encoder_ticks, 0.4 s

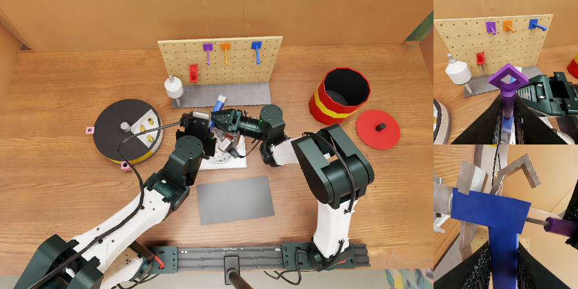R joints 21 123 49 67 -49 -109, 398 39 117, 34 94 -8, -19 15 97, 28. L joints -35 79 33 25 -18 -7, 358 59 179, 90 -26 -34, -27 -96 1, 14. Camera 68 26 801, 34 0 -94, -3 -100 -1
2292,3452,2610,2811,1494,811,28,1644,2950,2422,2336,1839,1965,14

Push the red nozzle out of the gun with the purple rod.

2294,3452,2611,2811,1489,812,0,1641,2971,2399,2380,1836,1963,11
